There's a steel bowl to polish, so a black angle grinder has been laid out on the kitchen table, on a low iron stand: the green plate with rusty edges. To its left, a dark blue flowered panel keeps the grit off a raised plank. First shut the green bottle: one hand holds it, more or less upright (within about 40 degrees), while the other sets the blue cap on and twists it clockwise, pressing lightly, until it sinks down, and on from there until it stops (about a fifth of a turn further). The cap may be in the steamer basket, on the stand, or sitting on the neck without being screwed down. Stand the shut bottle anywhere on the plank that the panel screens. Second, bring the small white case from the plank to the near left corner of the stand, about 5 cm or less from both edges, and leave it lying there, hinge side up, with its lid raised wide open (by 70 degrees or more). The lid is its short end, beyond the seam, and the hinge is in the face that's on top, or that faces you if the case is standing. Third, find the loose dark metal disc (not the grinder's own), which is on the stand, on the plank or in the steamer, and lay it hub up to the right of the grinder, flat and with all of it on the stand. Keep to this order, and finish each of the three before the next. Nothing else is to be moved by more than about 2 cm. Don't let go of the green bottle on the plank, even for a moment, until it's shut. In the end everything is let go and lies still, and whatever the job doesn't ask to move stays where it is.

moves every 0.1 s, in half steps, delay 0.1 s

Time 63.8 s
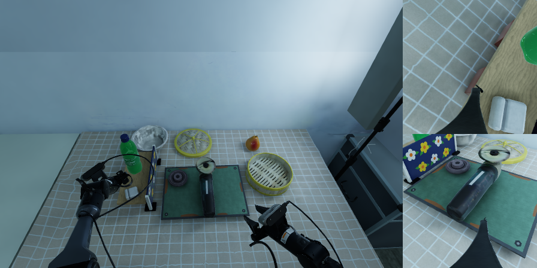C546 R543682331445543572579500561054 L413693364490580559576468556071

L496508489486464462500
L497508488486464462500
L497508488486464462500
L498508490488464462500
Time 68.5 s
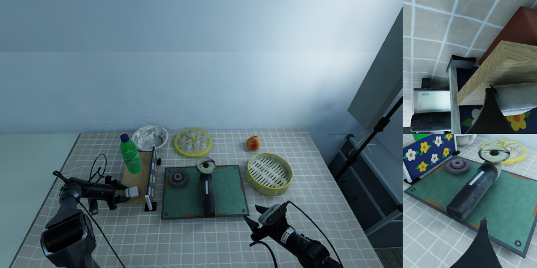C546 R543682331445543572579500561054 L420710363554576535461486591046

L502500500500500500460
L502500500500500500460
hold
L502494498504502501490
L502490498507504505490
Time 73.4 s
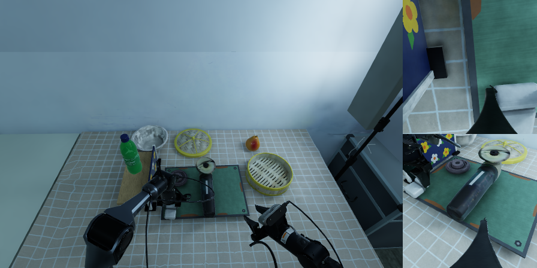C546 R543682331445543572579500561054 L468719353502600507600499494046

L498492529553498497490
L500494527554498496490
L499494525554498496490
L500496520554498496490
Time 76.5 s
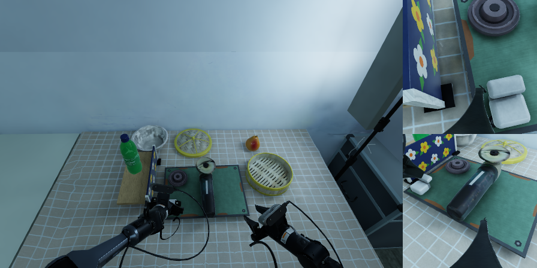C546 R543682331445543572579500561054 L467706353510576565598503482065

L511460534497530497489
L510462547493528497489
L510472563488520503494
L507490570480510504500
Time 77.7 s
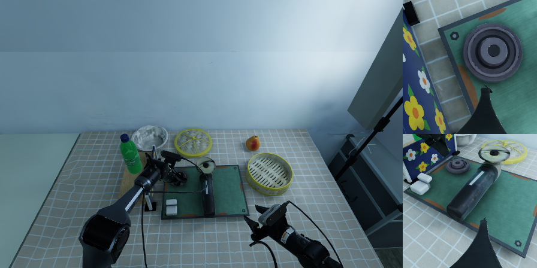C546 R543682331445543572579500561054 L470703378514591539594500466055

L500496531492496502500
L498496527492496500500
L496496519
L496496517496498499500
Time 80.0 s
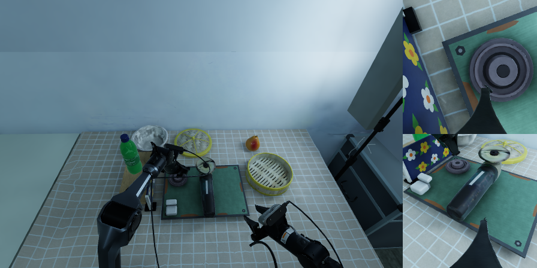C546 R543682331445543572579500561054 L470706387510594531595500468055

L508558517
L507550513
L506542511
L506534507
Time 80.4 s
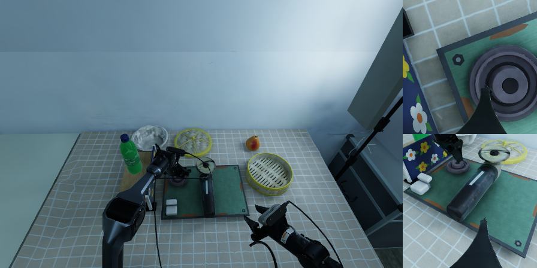C546 R543682331445543572579500561054 L471714390510594531595500468055

L503530505
L503526503
L503524503
L502524502
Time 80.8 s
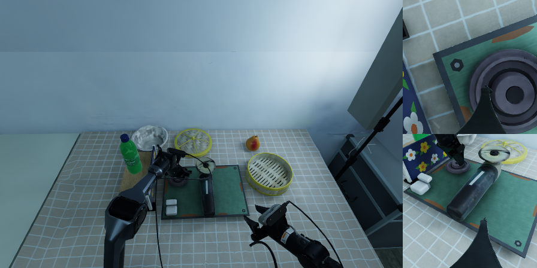C546 R543682331445543572579500561054 L471718391510594531595500468055

L503524503
L502520502
L502516500
L502512500
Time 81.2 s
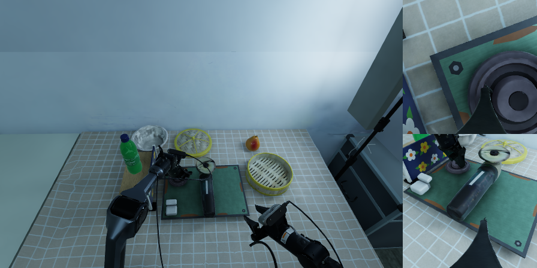C546 R543682331445543572579500561054 L472720392510594531595500468055

L502510500
L502510498
L502508498
L502506498
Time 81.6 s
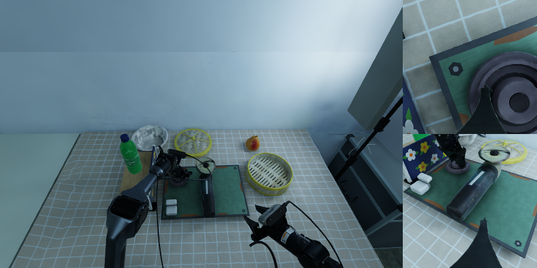C546 R543682331445543572579500561054 L472721392510594531595500468055

L500504498
hold
L500502500498500500460
L500500500498500500460
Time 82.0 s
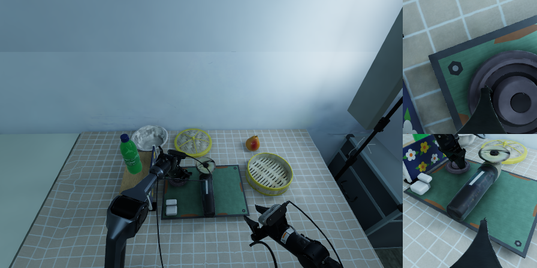C546 R543682331445543572579500561054 L472721392510594531595500468049

L500500500498500500460
L500500500498500500460
L500500500498500500460
hold
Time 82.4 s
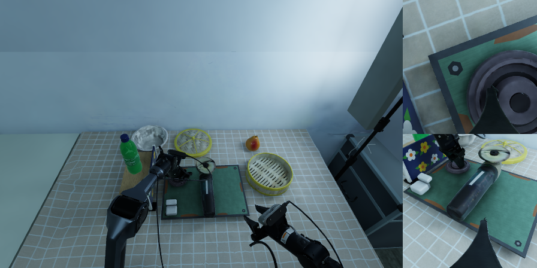C546 R543682331445543572579500561054 L472721392510594531595500468044

hold
hold
hold
L500488498
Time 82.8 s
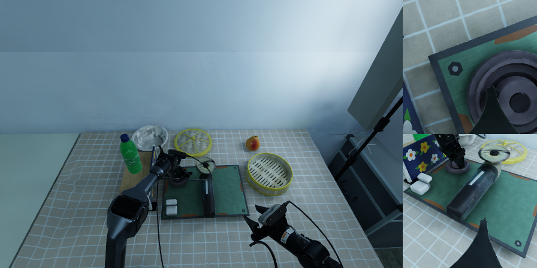C546 R543682331445543572579500561054 L472721392510595531595500468044

L500476498502500498490
L500446498503500497490
L500414500507500496490
L504382501511502496490
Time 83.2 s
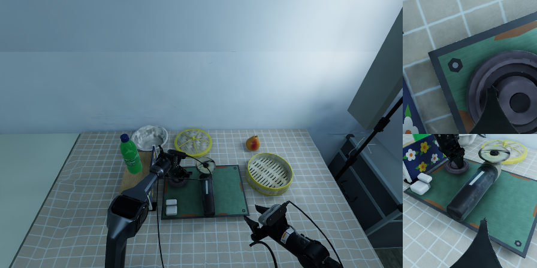C546 R543682331445543572579500561054 L471721391509596528595500468044

L506356507517502494490
L517356503519506494490
L528368496517510494490
L544392486517518494490
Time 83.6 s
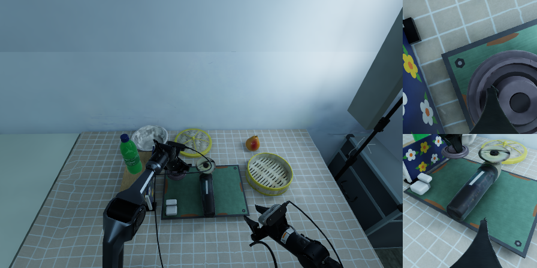C546 R543682331445543572579500561054 L472704391511594531595500468044

L561408479517526494490
L576424473517532494490
L582434472517534492490
L585444469517536492490
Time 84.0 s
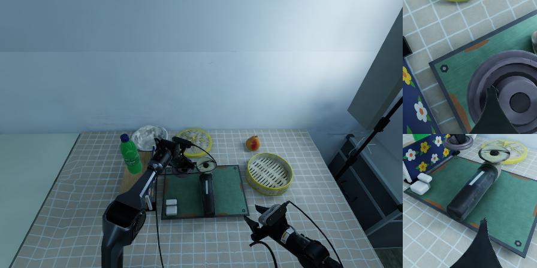C546 R543682331445543572579500561054 L480696387515593533590501457044

L587452469517536492490
L589458469517536494490
L589462469517536492490
L589464467517538492490
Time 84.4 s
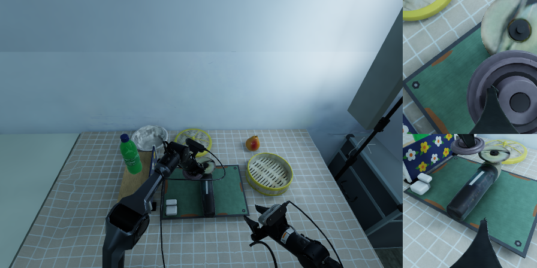C546 R543682331445543572579500561054 L493693382522592532580501440044

L589464469515538493490
L591464468515536493490
L591464468515536493490
L591468468514536491490
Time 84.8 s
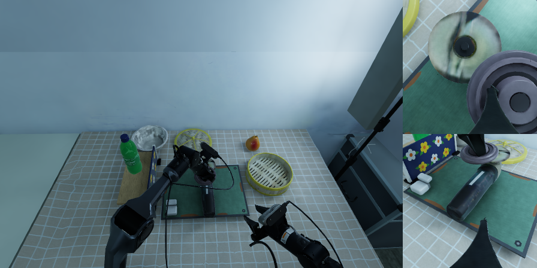C546 R543682331445543572579500561054 L506692376529591530567503426044

L591470468514536491490
L592472470512536491490
L592472472512536491490
L584486472511534494490
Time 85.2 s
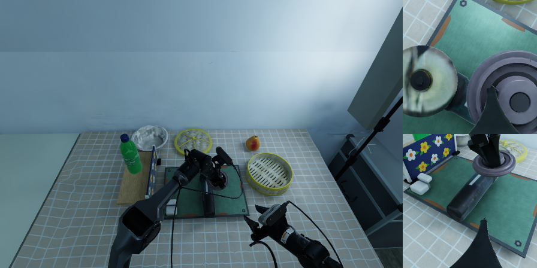C546 R543682331445543572579500561054 L519692371536590526551504414044

L578500471507532496490
L564518476504526499490
L555532480500522502490
L540542485498516502490
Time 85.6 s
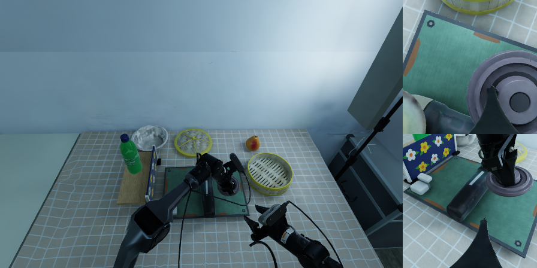C546 R543682331445543572579500561054 L529698367538591520537505407044

L531548491497510503490
L522546495497506503490
L518546500497504503490
L517536503498504500490
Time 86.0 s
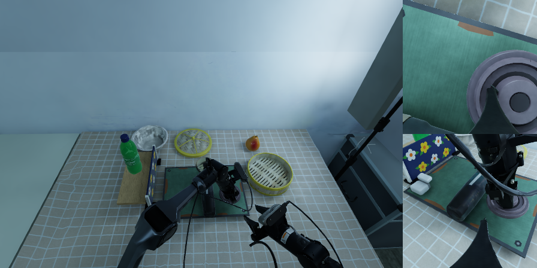C546 R543682331445543572579500561054 L532711365532594513533501406044

L517530503500504498490
L517520503502502498490
L519512504503502495490
L519504504505502495490
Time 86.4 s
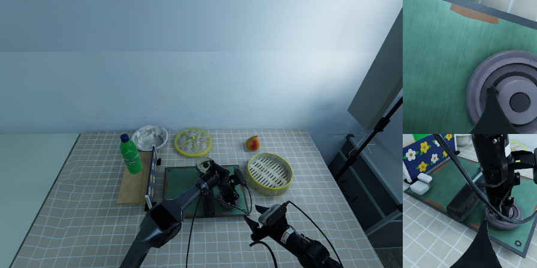C546 R543682331445543572579500561054 L532720364528596508532499405044

L517498504507502492490
L517496503505502495490
L512496499503502495490
L512496497
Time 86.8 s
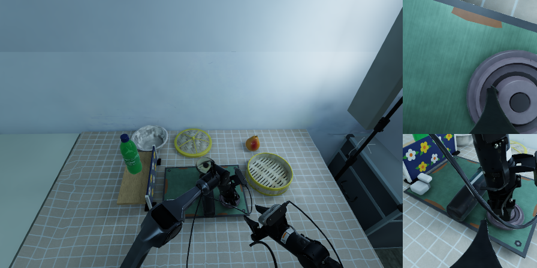C546 R543682331445543572579500561054 L533721365529595510532500405044

L512496497
L512494497
L512494497
L510496498502502498515
L508496498502502498515
L506494499502502498513
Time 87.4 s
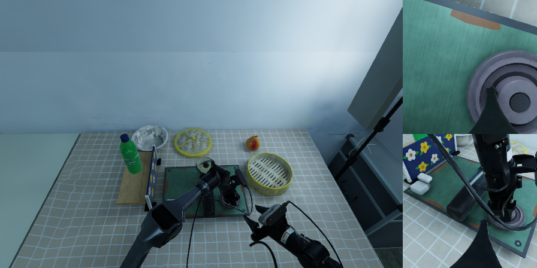C546 R543682331445543572579500561054 L533721365530595510532500405051

L502494502
L500496502
hold
hold
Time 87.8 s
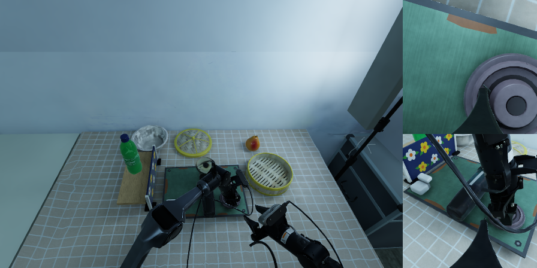C546 R543682331445543572579500561054 L534721365531595510531500405058

L494486499
L491476498
L483446496505500497500
L472420492507500494500
L467404489509500492500
L467402491508500490500
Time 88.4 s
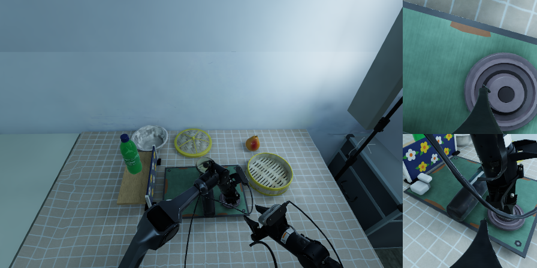C546 R543682331445543572579500561054 L533712364534593513530502405058

L472430494505498493500
L476456495
L480484494
L485498495
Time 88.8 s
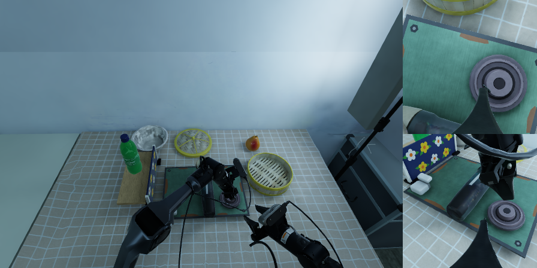C546 R543682331445543572579500561054 L531700364539590517531505405058

L487500497
L487500497
L487500499
L487500499
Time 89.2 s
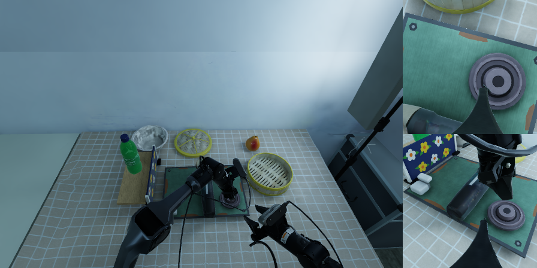C546 R543682331445543572579500561054 L530700363538591517531505405058

L489500498
L493500497
hold
hold
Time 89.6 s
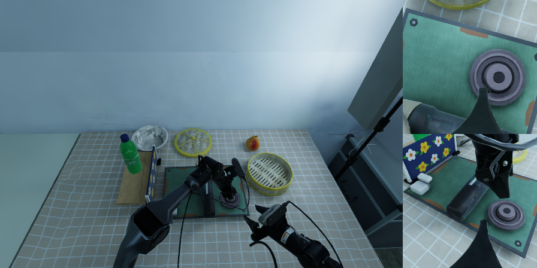C546 R543682331445543572579500561054 L529699363538591516531504405058

hold
hold
hold
hold
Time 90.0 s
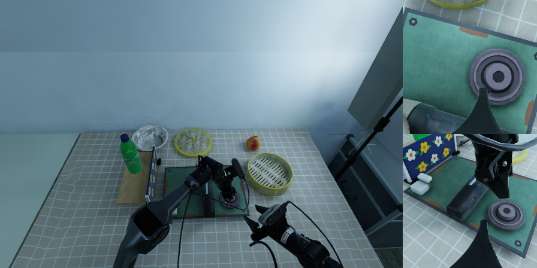C546 R543682331445543572579500561054 L529700363538591516531504405058

hold
hold
hold
hold
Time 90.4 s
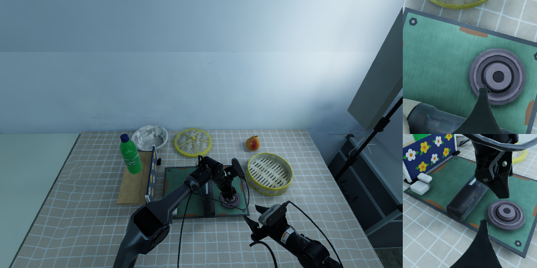C546 R543682331445543572579500561054 L529700363538591516531504405058

hold
hold
hold
hold
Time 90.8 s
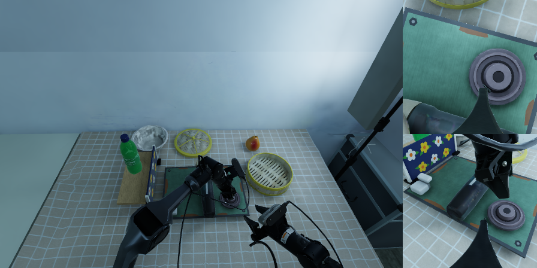C546 R543682331445543572579500561054 L529700363538591516531504405058

done
